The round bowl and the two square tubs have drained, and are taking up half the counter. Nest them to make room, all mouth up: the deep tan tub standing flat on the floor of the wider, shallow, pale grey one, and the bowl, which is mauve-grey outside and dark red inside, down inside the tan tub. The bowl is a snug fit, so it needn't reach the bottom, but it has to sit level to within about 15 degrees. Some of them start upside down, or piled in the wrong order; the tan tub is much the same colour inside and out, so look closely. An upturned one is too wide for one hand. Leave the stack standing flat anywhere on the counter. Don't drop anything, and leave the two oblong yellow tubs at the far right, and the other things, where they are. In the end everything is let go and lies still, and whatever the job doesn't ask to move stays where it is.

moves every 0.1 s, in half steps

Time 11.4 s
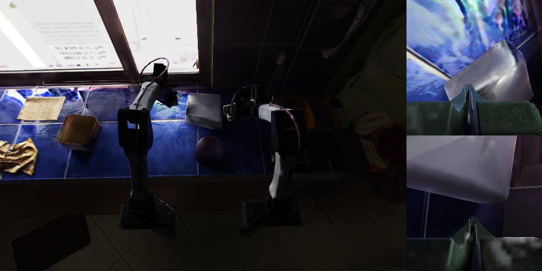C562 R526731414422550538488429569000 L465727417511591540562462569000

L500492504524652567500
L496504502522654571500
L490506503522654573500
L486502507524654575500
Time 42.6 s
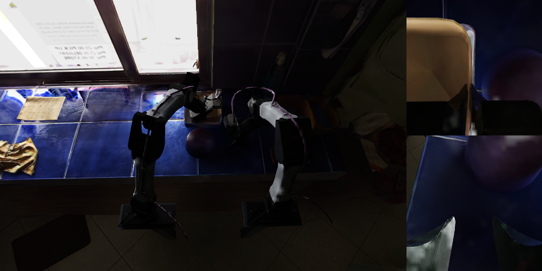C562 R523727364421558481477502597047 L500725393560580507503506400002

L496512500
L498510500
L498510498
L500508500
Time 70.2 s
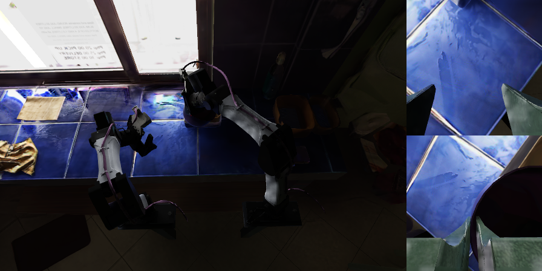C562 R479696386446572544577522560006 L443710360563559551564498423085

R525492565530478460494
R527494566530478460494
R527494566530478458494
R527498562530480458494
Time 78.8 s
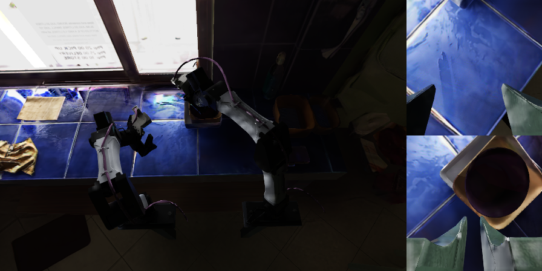C562 R492699392466580550563479575016 L443710360563559551564499423085

hold
hold
hold
hold
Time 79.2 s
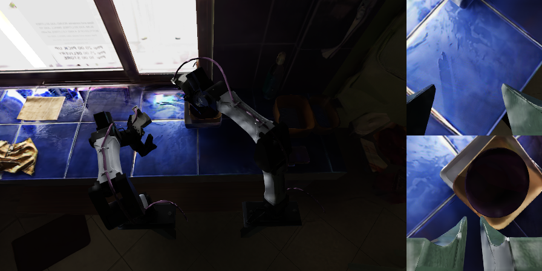C562 R491699392466579551563479575016 L443710360563559551564499423085

hold
hold
hold
hold
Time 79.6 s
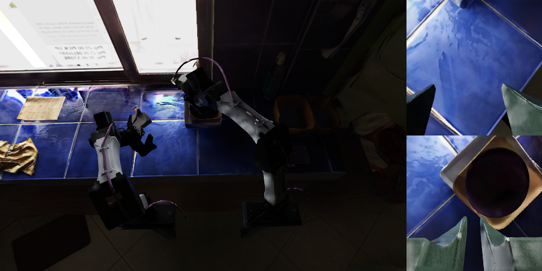C562 R491699392466579551563479575016 L443710360563559551564499423085

hold
hold
hold
hold
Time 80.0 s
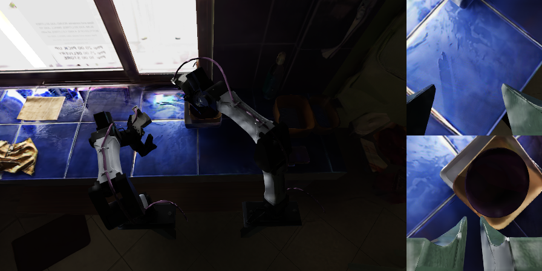C562 R491699392466579551563479575016 L443710360563559551564499423085

done
